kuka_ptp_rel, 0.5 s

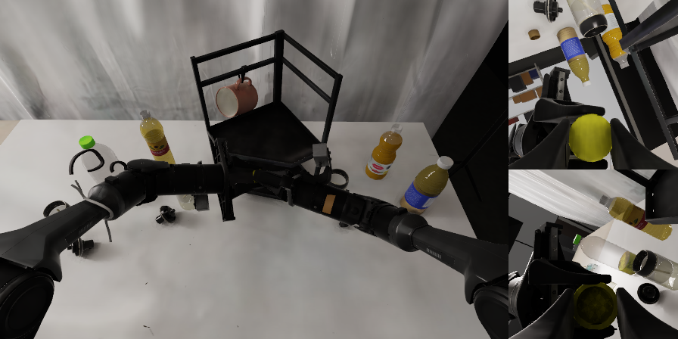R joints 25 99 -51 -55 -56 97, 353 14 242, 41 91 -7, 41 -25 -87, 32. L joints -16 95 -60 -90 53 -41, 354 27 240, 31 -89 -33, 91 17 39, 32. Camera 2 1 717, 62 5 -79, 5 -100 -3

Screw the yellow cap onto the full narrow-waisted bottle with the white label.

R: PTP_REL {A1 -1.30, A2 -0.56, A3 0.56, A4 -1.28, A5 -0.81, A6 0.70}
R: GRIP(50.3)
L: PTP_REL {A1 0.01, A2 0.00, A3 0.00, A4 0.32, A5 0.00, A6 -0.75}
L: GRIP(28.4)
